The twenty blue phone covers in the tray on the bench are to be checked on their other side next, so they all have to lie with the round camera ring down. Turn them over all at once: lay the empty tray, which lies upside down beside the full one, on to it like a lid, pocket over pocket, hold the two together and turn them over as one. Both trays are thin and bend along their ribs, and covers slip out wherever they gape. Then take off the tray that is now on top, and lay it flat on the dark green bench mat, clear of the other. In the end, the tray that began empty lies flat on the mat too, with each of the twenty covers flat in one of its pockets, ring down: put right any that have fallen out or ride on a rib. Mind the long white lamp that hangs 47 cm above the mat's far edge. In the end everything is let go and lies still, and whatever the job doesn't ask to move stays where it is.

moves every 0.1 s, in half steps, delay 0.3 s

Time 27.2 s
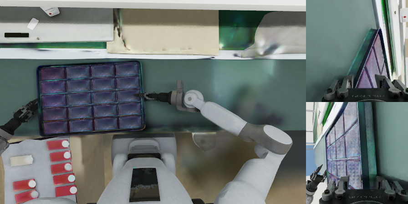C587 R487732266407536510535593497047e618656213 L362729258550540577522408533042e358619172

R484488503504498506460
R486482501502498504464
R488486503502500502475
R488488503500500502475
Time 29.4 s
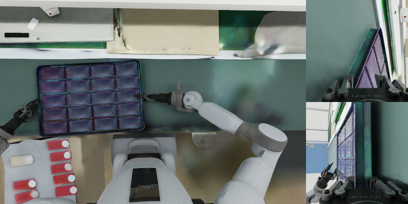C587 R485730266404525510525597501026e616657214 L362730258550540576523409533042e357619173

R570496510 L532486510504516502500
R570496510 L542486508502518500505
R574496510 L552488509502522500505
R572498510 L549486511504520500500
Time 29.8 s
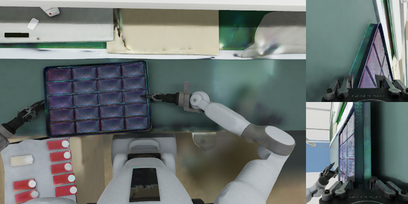C587 R495729265403524509524597501025e620653211 L370729257561541568527409531042e358620174

R569498512 L553488513504518500500
R574496510 L564494509502520500500
R570496510e518470497 L559492511502518500500
R569498512e516470501 L559494511502518500500
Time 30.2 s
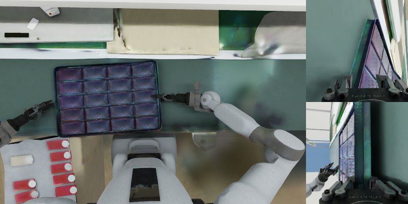C587 R509729265403524509524597501025e624649208 L381728256571541558531409526046e358620175

R570498510 L566498510502520500500
R568498510 L561496513504518498500
R566498510 L561496511504518498500
R564496509 L557500511502516500500e503514514
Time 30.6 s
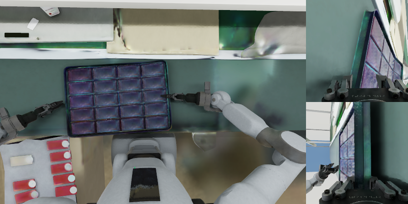C587 R522729265403524509524597501025e627644207 L395728256578541546535409522046e358622175

R557498511 L551498513502514500500e503510516
R541498510 L534500506502510500500
R532496510 L526500507502508500500
R530496508e503482510 L524502505500506500500
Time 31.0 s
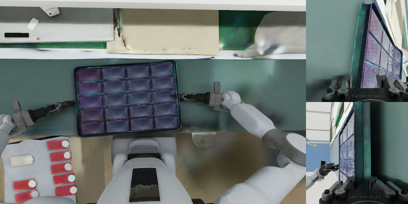C587 R534729266403524509524597501025e629641206 L408729256584540536537408516046e359626177

R530496508e503482512 L522498509502506500500
R524496507 L516500507
R516496507 L505498510e499494516
R508496506 L502502508e499494516
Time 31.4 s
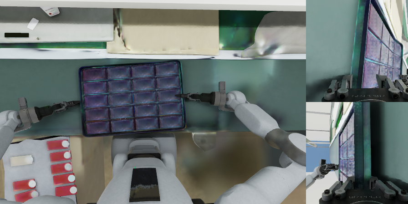C587 R540729266403524510524597500025e630639207 L415729256587540530538408514046e359628178

R506496506 L496506508
R504496506e499488514 L498508508
R504496506e499486516 L495510510
R502498506 L496510508
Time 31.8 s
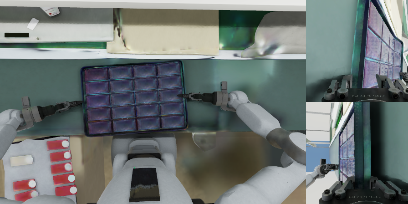C587 R542729266403524510524597501025e630638207 L417730256587540529538408513046e359628180

R500498504 L493508510
R498498504 L493504510e499498514
R498498504 L492504508e499496514
R498498504 L488504503
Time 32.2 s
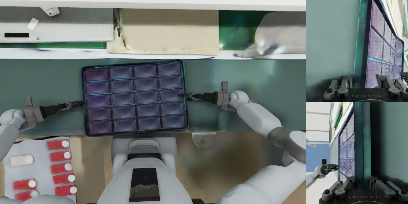C587 R543729266404525510525597501025e630637209 L419732256587540529537408513046e360629180

L488504503
L488504505
L488504505
L490504503
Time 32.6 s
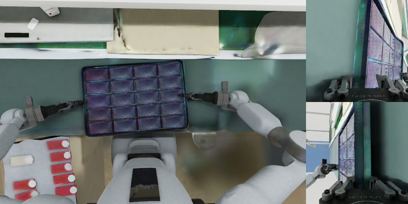C587 R543729266404525510525597501025e630637209 L419732257587539529537408512046e360629181

L492504502
L494504502
L494502502
L496502502
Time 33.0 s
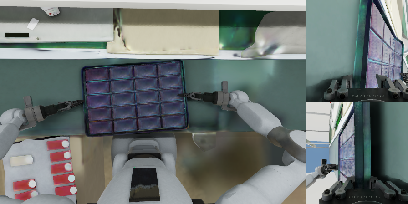C587 R543729267404525510525597501025e630637209 L418732257587539529537408512046e360629181

L496504502
L496502502
L496502500
L496502500
L496502500
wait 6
L508500498
L518496497
L528496498
L534498498
L536496498
L534494498
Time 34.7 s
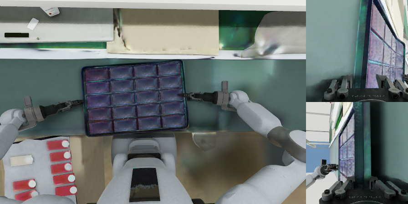C587 R543729267404525510525597501025e630637209 L419732258586541530539409513046e359628181

L536494498
L536494498e499492510
L532492498e499492510
L528490496500502492500
